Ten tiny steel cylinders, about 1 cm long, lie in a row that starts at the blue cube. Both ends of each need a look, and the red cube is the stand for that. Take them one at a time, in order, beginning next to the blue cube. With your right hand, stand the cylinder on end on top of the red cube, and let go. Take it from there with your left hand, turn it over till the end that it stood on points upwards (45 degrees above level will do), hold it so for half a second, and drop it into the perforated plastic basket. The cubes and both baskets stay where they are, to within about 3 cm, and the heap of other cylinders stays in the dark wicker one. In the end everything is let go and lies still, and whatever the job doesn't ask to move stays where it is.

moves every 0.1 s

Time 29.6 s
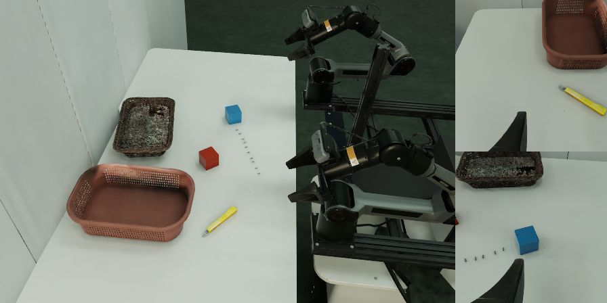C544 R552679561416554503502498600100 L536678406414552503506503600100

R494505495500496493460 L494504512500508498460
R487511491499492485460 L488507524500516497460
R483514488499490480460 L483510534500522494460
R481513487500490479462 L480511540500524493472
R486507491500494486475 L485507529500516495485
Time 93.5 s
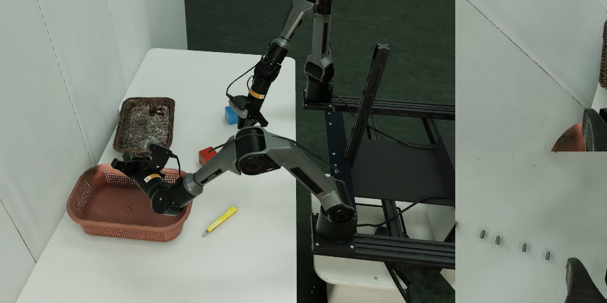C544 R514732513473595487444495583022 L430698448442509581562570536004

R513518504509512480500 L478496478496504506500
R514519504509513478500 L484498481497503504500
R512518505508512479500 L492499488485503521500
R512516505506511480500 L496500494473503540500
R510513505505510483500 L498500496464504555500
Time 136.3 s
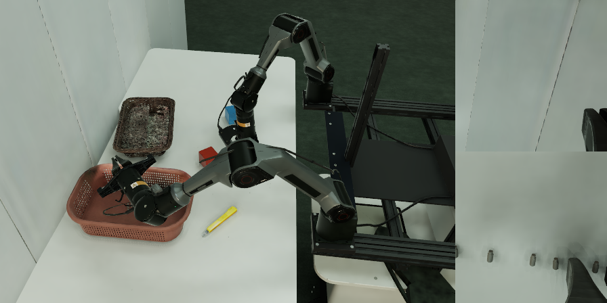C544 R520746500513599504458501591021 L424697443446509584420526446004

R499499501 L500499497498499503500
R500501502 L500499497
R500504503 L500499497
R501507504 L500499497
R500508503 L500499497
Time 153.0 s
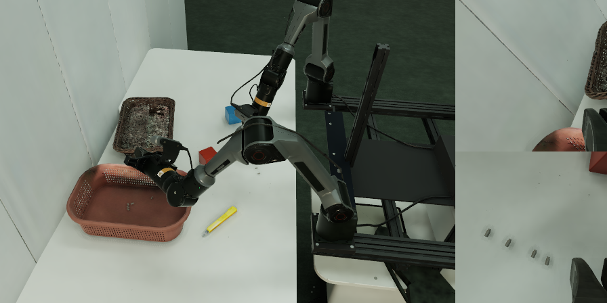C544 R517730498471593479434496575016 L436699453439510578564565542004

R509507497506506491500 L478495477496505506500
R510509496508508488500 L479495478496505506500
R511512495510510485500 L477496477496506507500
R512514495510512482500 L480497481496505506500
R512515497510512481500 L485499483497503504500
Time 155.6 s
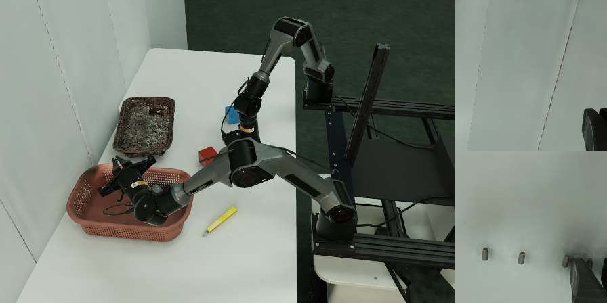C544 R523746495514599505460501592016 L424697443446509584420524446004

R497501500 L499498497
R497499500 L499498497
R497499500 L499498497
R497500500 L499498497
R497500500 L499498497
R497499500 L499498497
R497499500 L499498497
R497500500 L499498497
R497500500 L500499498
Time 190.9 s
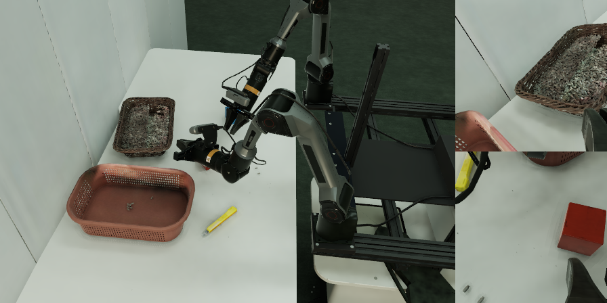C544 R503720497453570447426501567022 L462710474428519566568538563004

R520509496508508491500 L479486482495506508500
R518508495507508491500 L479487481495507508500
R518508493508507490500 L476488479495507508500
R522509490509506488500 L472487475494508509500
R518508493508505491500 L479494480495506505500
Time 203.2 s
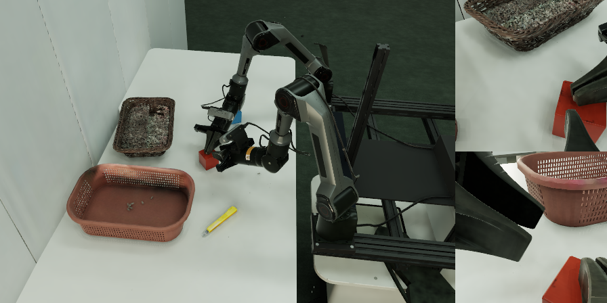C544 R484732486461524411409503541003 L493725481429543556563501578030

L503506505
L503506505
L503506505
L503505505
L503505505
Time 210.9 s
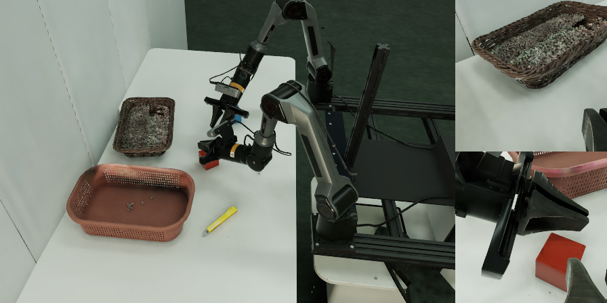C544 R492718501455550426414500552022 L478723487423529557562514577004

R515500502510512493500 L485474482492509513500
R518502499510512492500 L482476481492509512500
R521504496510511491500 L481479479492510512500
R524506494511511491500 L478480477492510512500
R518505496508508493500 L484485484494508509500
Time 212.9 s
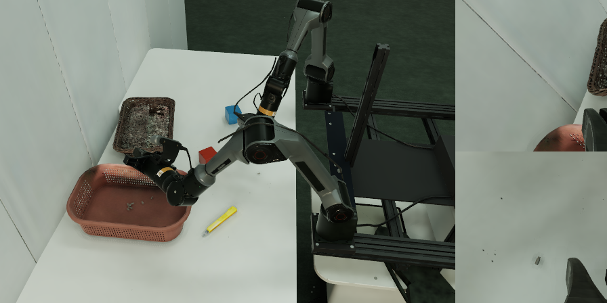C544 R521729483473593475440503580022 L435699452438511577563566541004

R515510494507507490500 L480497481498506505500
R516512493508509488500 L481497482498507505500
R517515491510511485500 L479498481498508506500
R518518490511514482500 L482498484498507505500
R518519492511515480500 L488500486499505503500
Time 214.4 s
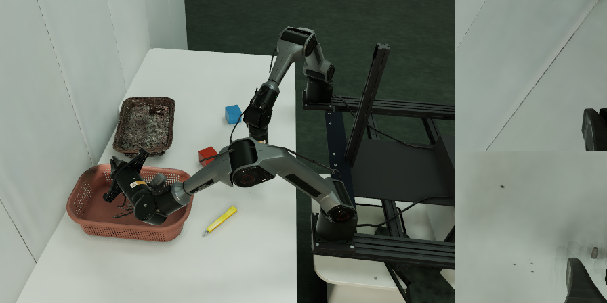C544 R529743475513599502474501597022 L423696442445510583432552449004

R492512507503501500500 L502501501474504540500
R496505504 L502501501486503521500
R499498500500500500500 L502501501495502508500
R499497499 L502501501
R499500500 L502501501
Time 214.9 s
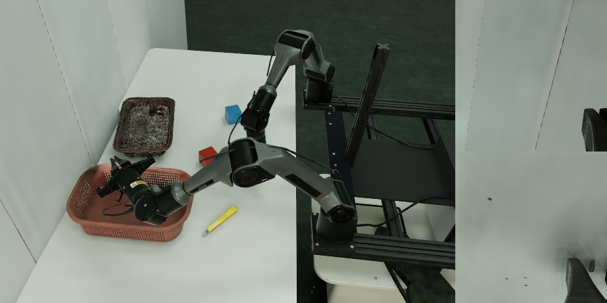C544 R528746476513599503475500597022 L423696442445510583421524444004

R499503500 L502501501
R500505500 L503501501
R500507501 L502501501
R500508500 L502501501
R500508500
R500504500 L502501500
R500501500
R500499500 L502501500
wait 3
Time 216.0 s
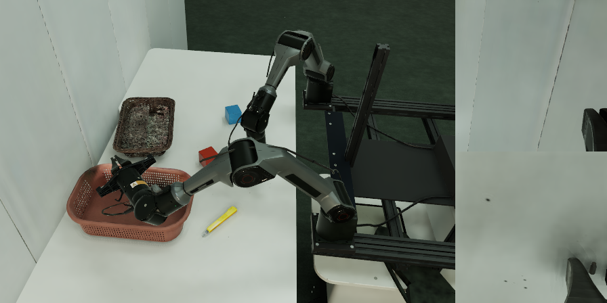C544 R528746476514599504475500597022 L424696442445509583420523445004

hold
hold
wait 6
R500500500500500501495 L500500501500500500527
R500500500500500501495 L500500500500500500527
R500500500500500500495 L500500500500500500515
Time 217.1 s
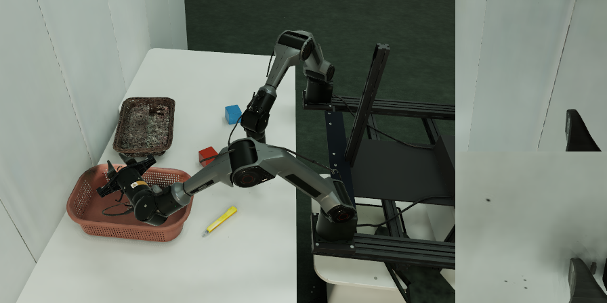C544 R528746476514599504475500597018 L424696442446509583420523445029

R500501500500500500495 L500500501
R500501500500500500495 L499500500
R501501500500500500495
R500501500500499500495 L500500500513498480500
R500502500500499500495 L500500501526496460500
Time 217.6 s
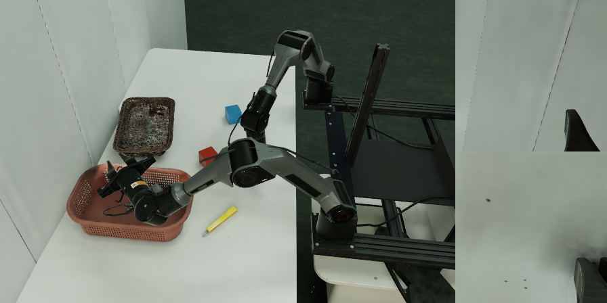C544 R528746476514599504475500597008 L424696442446509583423534446030

R501502500500500500495 L499500501537495445500
R501502500500500500495 L499500500540495440500
R501503500 L499500500541495439500
R500503500 L499500500541495438500
R500500500 L499500500541495438500
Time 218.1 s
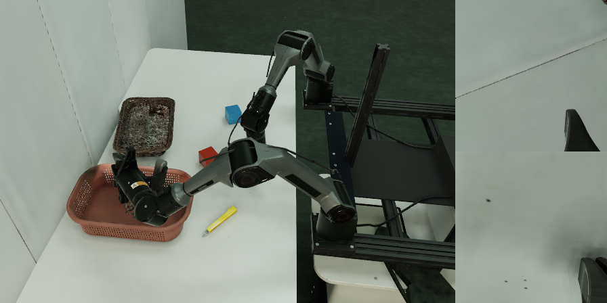C544 R528746476514599504475500597003 L424697442445509583486597480030

R501497500500500500508 L498499500541495438500
R498488501496497505500 L498500500541495438500
R496479502493493511500 L498500500541495438500
R492475503490489516500 L502494501535493455500
R489475504489486519500 L505489503529490471500
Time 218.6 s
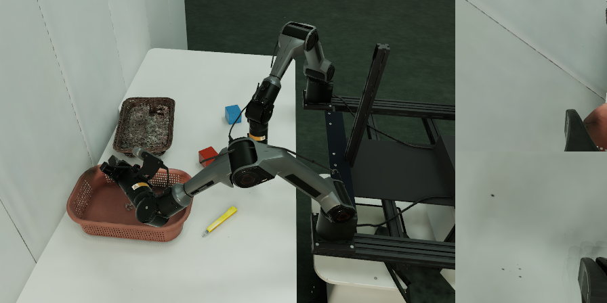C544 R526741477503600497470504595003 L425698442443508582558575532030

R488478504488484520500 L514486509523488481500
R486479505488484520500 L519482514521487485500
R485481505489485519500 L526484520518488485500
R483482506489486518500 L530488521516489485500
R486485505491489515500 L525492517512491488500
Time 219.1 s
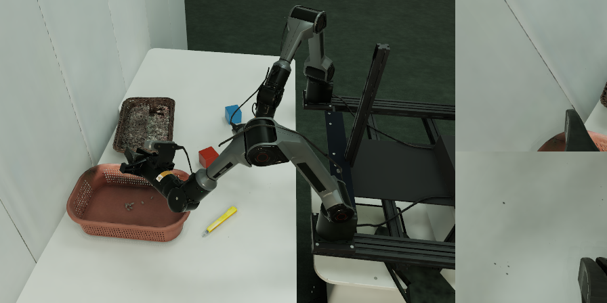C544 R520734480481596479451509587003 L437693448432502573565549558030

R485486506492491513500 L526495516509492489500
R484487507493491513500 L528497517508493489500
R483487508492491514500 L533498520508494489500
R487489505494493511500 L524498516506495492500
R487489505494493511500 L524500516505496492500
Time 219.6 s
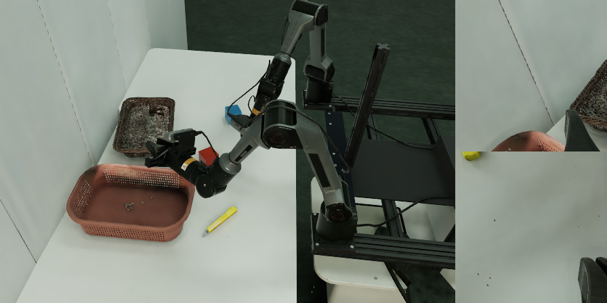C544 R514730482469590468442509581003 L449692456427505569566534567030

R485489506493492511500 L527503517505496491500
R482488508492492513500 L533505520505497490500
R486489505494493511500 L526504516503498492500
R485489505493494511500 L526505516503498492500
R483489506493493512500 L528507517503498492500
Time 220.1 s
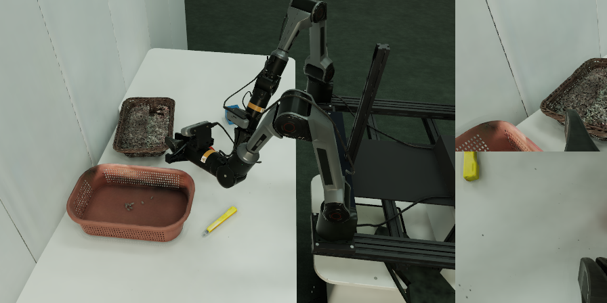C544 R507728485461582457435508575003 L462694463426509567567522571030

R480489507492492513500 L533510521503498491500
R485491505494493511500 L525508516502498493500
R485491504493493511500 L525510515501499492500
R483493505492492511500 L527513516501499491500
R480495506491491513500 L532517520501500490500
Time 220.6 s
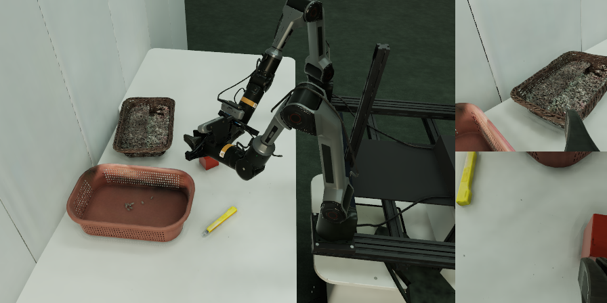C544 R499724488453570446429506570003 L474699470428516567569513571030

R488498504494492509500 L523513514500499492500
R488499502493492509500 L522515513499499492500
R485500502491491510500 L524519515499499491500
R484500502490490511500 L525521516499499491500
R483501500489489512500 L524527515498499490500
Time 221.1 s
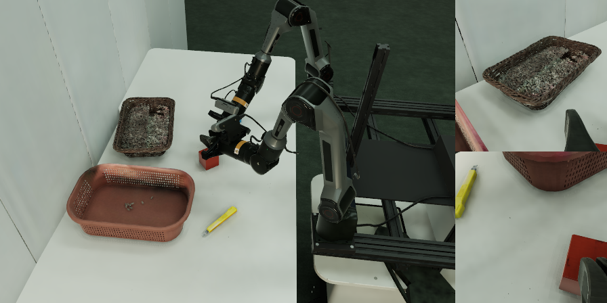C544 R491726490451556434422505562003 L485705477430524567570506571030

R482500496487487513500 L523533514496498489500
R487498495489489511500 L517528510496498491500
R491498493489490510500 L514530508495497491500
R492499492489490510500 L512532507495496491500
R495499493491491508500 L509526505496497493500
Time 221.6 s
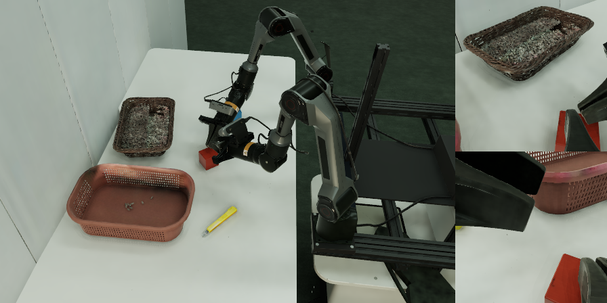C544 R485727489454539420414504551003 L492716481431535563568502573030

R496499494492492507500 L506524504496497494500
R498499493492492506500 L503523504497497495500
R499499493493494506500 L502518505497498496500
R500499494494494505500 L501516505498497496500
R500498494494494505500 L500514505498497497500
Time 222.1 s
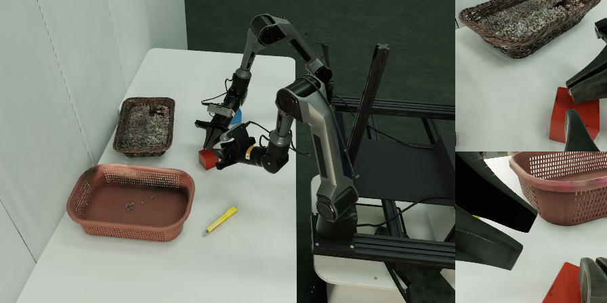C544 R484729487458529414411504545003 L493723481431541559566501575030

R500498496496495504500 L500512504498498497500
R501498497497496504500 L500509504
R502498497497497503500 L500507504
R502500498498498503500 L500505504
R502502500498498502500 L500504504
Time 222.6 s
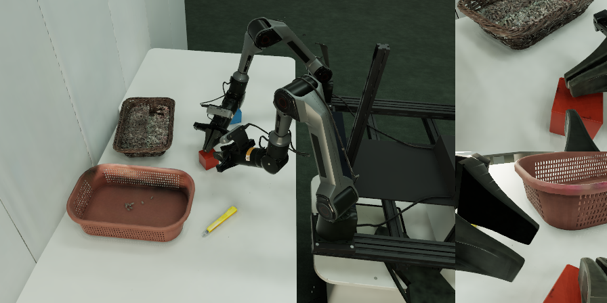C544 R483730486460526412409503542003 L493726481431543558565502576030

R502504501 L500502504
R502502501 L500501504
R503502500 L500501504
R503501500 L500501504
R502500499 L500501504
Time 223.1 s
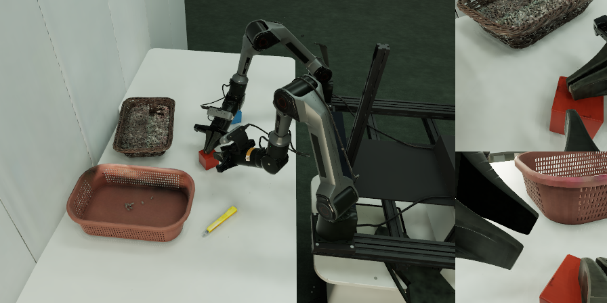C544 R484732487461525412409503542003 L493726481431544558565502576030

R502499499 L500500504
R502498499 L500500504
R502498499 L500500503
R502498499 L499501502
R502498499 L499501502
R502498499 L499501502
R501498500 L499500502
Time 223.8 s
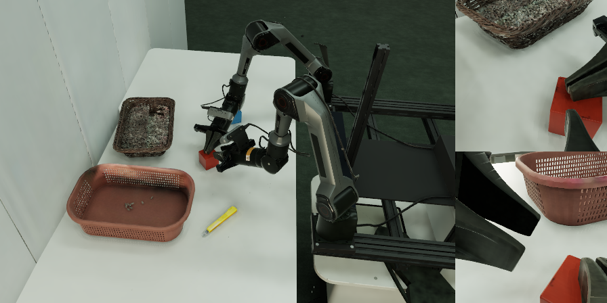C544 R484732487461525411409503541003 L494726481431544558565502576030

R501499500 L499500502
L500500502
L499500502
L499500502
L500500502
R500497500500500501519 L499500502
R500494500500500500519 L499500502
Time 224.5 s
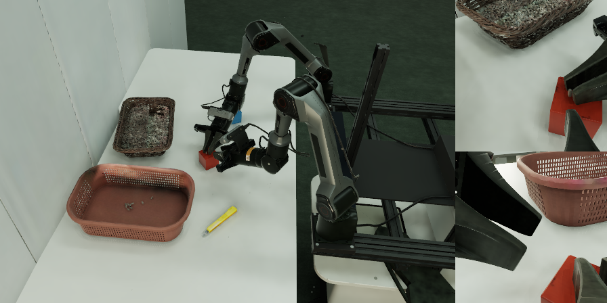C544 R484732487461524411409502541016 L494726481431544558565502576030

R501489500501500500510 L500500502
R501484501502500499500 L500500502
R506479512506500497500 L491502508501497501500
R512479523510501494500 L482503513503495502500
R514481530512501493500 L478503515503494503500
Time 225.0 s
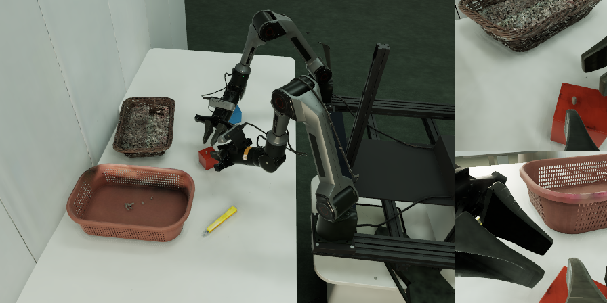C544 R486723490462529412408500540021 L490727484429542556562501578030

R513489530512502493500 L478504515503494503500
R512496527512503494500 L481505514503495503500
R511500523511503494500 L483505512502496503500
R509501519510503495500 L486504510502497503500
R506502513506503496500 L490504508502497503500
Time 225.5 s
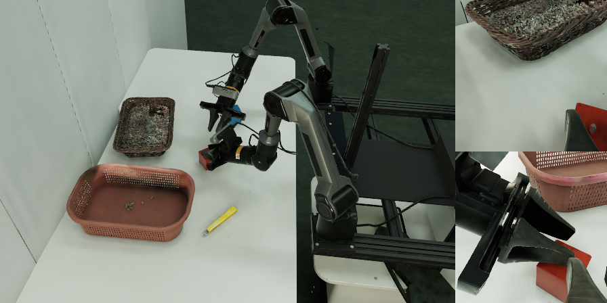C544 R489720499463542417409499541021 L483731488424539552557502582030

R503503507504502497500 L494505506502498502500
R502503504502502497500 L496504505
R500500501500501498500 L497502504
R499497499498500499500 L498501504
R498495497497500500500 L499501503
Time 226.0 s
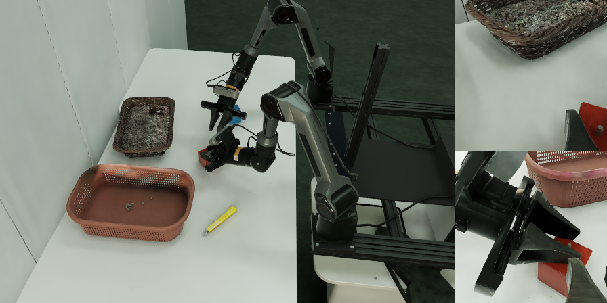C544 R490720500463543417409500541021 L482733489423538552557502582030

R498493495496500500500 L499500503502500502500
R498496496497500500500 L499499503
R499498498 L499499503
L499499503
L500499503
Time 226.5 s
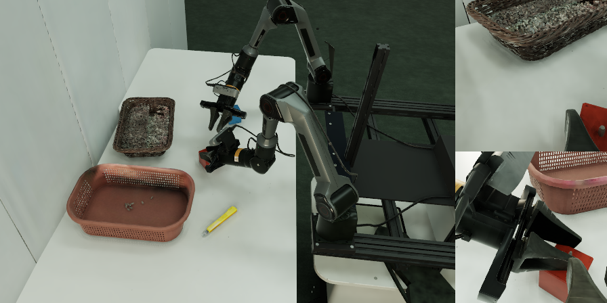C544 R490719499464540416408500540021 L482733489423536552556503583030

L500499503
L500499503
L500499503
L500499503
L500499503
L500499502
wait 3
L500500501500500500495
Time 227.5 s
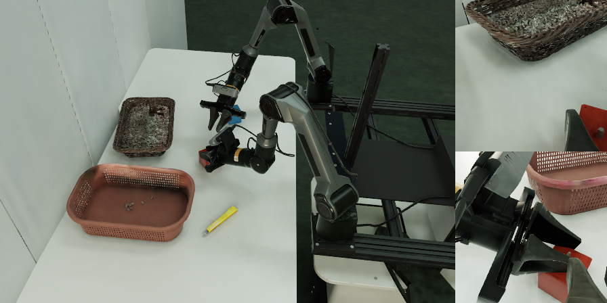C544 R489718499463540416409501541021 L482733489423536552556502583029

L500499501500500500495
L500500501500500500495
L500500501500500500495
L500500500500500500495
L500500500500500500495
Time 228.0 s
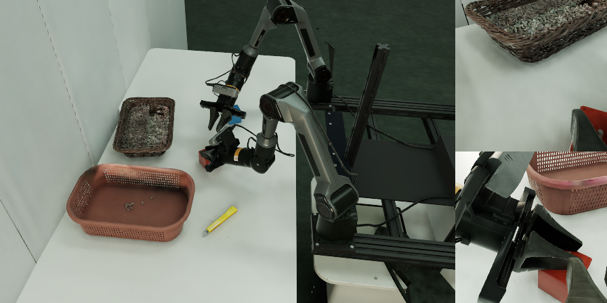C544 R489718499463540416409501541021 L481733489423536552556502582020

L500500500500500500495
L500500500500499500495
L500500500500499500495
L500500500500500500495
L500500499500500500495
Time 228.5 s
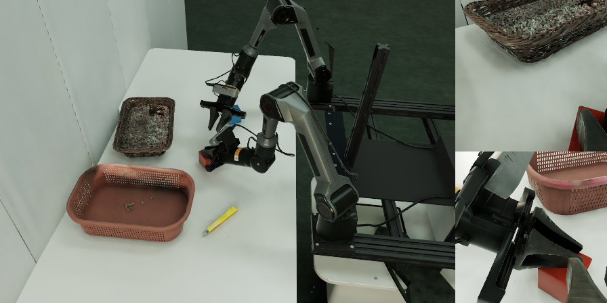C544 R489718499463540416409501541021 L482733490423536552556502582011

L500500499500499500495
L500500499500500500495
L500500499500500500495
hold
hold
hold
L499500499500500500508
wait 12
L500499500
L500498500
L497483497497504506500
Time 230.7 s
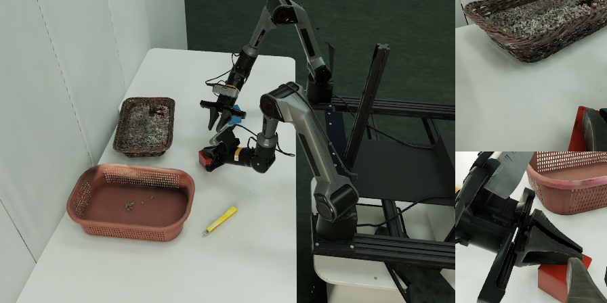C544 R489718499463540416409501541021 L482733490423536552557502582004

L493469494493508512500
L484458486490511517500
L477455480489513520500
L469458472489513520500
L465461467488514519500
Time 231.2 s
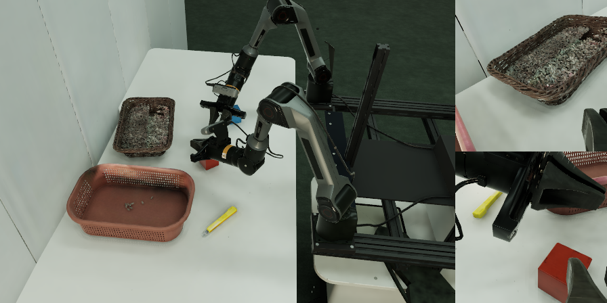C544 R489718499463540416409501541021 L471717482424524561565524572004

L467469469489512516500
L470475474491511514500
L471479477492509513500
L481486484494506509500
L480487483494506508500
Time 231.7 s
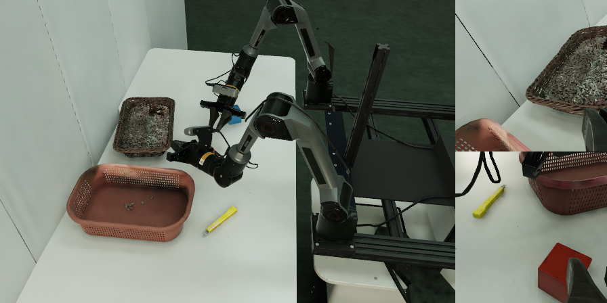C544 R489718499463540416409501541021 L459708471429517569568541560004

L475487479494506508500
L470485476493507509500
L477491481495504506500
L478495481495504505500
L474496478494505506500
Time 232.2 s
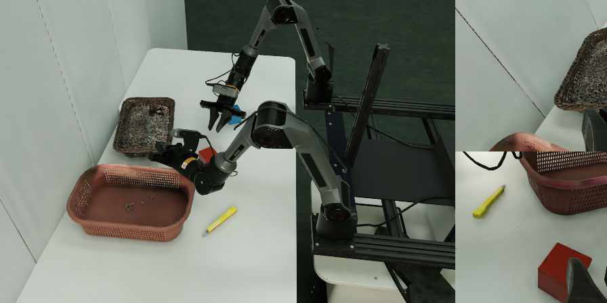C544 R489718499463540416409501541021 L449702463434513574567553551004

L469493474494506508500
L477496479495504505500
L477495479496504505500
L474494478496505507500
L471492477495506508500
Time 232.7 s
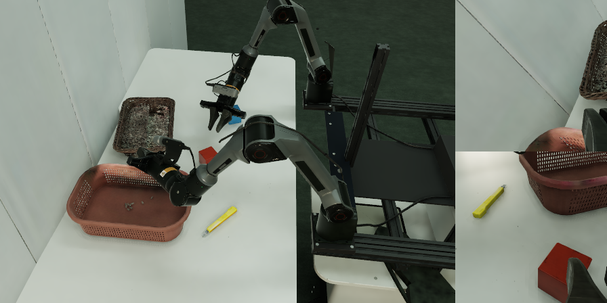C544 R489718499463540416409501541021 L438700454439511578565563542004

L478493480497504506500
L481494483497503505500
L483495486498503505500
L484496487498503505500
L486496488498502504500
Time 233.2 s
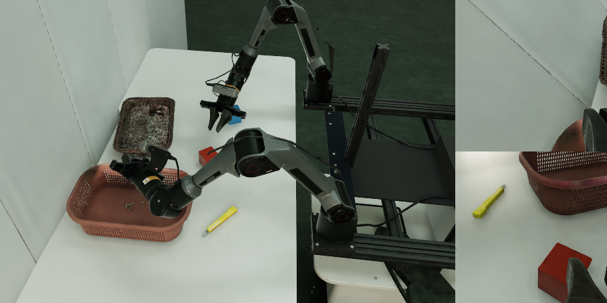C544 R489718499463540416409501541021 L430698447442510581562570536004

L488496490499502503500
L490496492499502502500
L491497493499501502500
L492497493499501502500
L492497493
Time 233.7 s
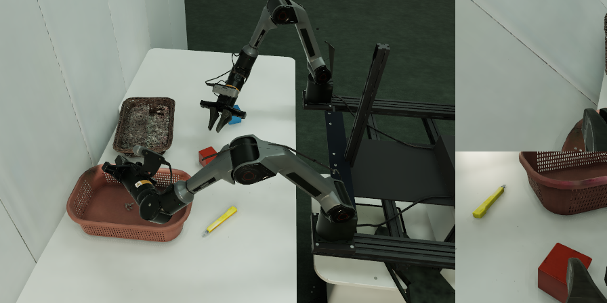C544 R489718499463540416409501541021 L426698444444510583561573532004

L492496493500501502500
L493497495
L496497496487501521500
L497498498474502540500
L498498499464504556500
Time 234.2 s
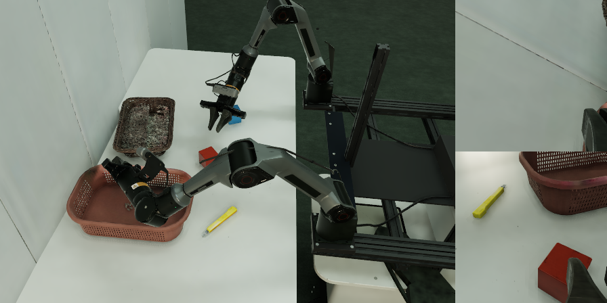C544 R489718499463540416409501541021 L425698442445509583540590517004

L498497498461504561500
L497497498460504562500
L497497498460504562500
L497497498460504562500
L497497498460504562500
